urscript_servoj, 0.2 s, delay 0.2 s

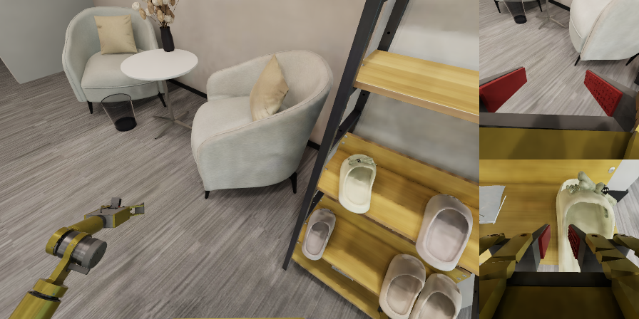R joints -93 77 -165 6 -74 -38 10, 295 -636 159, 51 -41 -75, -63 -78 0, 29. L joints -80 -89 109 -111 18 56 -22, 565 409 538, 74 -1 -67, 0 -100 1, 83. Torso joints 19. Base. Camera 61 -1 1280, 71 -1 -70, -1 -100 0
servoj([-1.6188, 1.3383, -2.8764, 0.1083, -1.2912, -0.6645, 0.1798]) # right
rq_move(167) # right
servoj([-1.3977, -1.5535, 1.8939, -1.9319, 0.3122, 0.9697, -0.3836]) # left
rq_move(0) # left
set_torso([0.019])
set_base([0.000, 0.000, 0.0000])

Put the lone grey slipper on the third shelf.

servoj([-1.6659, 1.2993, -2.8896, 0.2056, -1.2165, -0.7144, 0.1349]) # right
rq_move(164) # right
servoj([-1.3963, -1.5546, 1.8908, -1.9159, 0.3121, 0.9464, -0.3836]) # left
set_torso([0.023])
